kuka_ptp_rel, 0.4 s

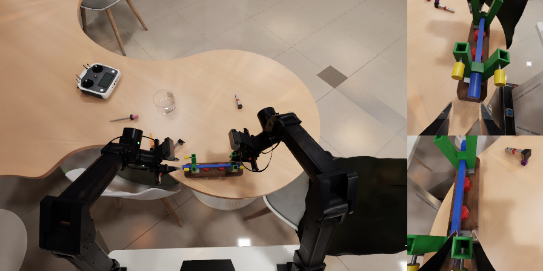R joints 11 117 95 -67 -47 -74, 369 -107 109, -17 72 -67, 97 2 -23, 16. L joints -11 104 71 -37 52 62, 353 101 99, 3 -81 -58, -99 -11 9, 31. Camera 48 6 877, 48 -1 -88, -3 -100 -1

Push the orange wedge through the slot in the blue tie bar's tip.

R: PTP_REL {A1 0.02, A2 0.14, A3 0.23, A4 -0.25, A5 0.05, A6 -0.25}
R: GRIP(1.0)
L: PTP_REL {A1 -2.93, A2 -0.52, A3 -0.07, A4 5.24, A5 -23.25, A6 -26.58}
L: GRIP(32.2)
